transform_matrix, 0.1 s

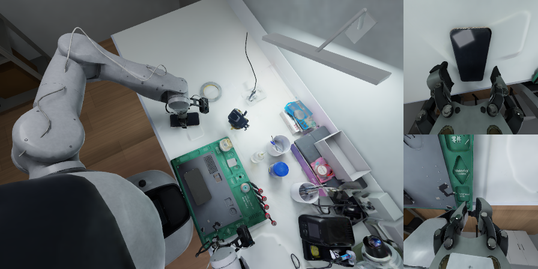R 217 -206 51, 0 5 -100, -6 -100 -5, 19. L 326 351 31, 0 0 -100, -36 -93 -1, 87. Camera 251 9 911, 13 25 -96, 89 -45 0
right matrix: 0.998 -0.057 -0.003 0.217 -0.057 -0.997 0.050 -0.206 -0.006 -0.049 -0.999 0.051; gripper: 0.019
left matrix: 0.933 -0.360 0.005 0.326 -0.360 -0.933 0.004 0.351 0.003 -0.005 -1.000 0.031; gripper: 0.087

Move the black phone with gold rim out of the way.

right matrix: 0.998 -0.058 -0.002 0.217 -0.057 -0.997 0.050 -0.206 -0.005 -0.049 -0.999 0.051
left matrix: 0.935 -0.356 0.002 0.325 -0.356 -0.935 0.004 0.351 0.000 -0.005 -1.000 0.024; gripper: 0.088
